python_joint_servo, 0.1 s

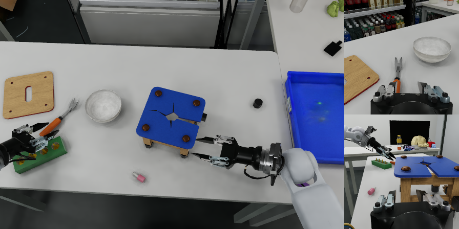R joints -48 52 6 88 24 -6 -60, 470 -36 93, 21 95 -25, 98 -21 1, 45. L joints 81 -28 -40 -90 -41 19 34, 516 438 54, 72 -39 -57, -49 -87 -3, 46. Camera 167 14 896, 45 3 -89, 7 -100 0
right.servo_j([-0.837, 0.912, 0.105, 1.541, 0.426, -0.097, -1.038])
right.gripper.move(0.045)
left.servo_j([1.408, -0.485, -0.690, -1.570, -0.717, 0.330, 0.593])
left.gripper.move(0.046)

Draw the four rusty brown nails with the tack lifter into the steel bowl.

right.servo_j([-0.837, 0.915, 0.102, 1.538, 0.428, -0.097, -1.039])
right.gripper.move(0.044)
left.servo_j([1.372, -0.467, -0.664, -1.528, -0.720, 0.335, 0.619])
left.gripper.move(0.043)
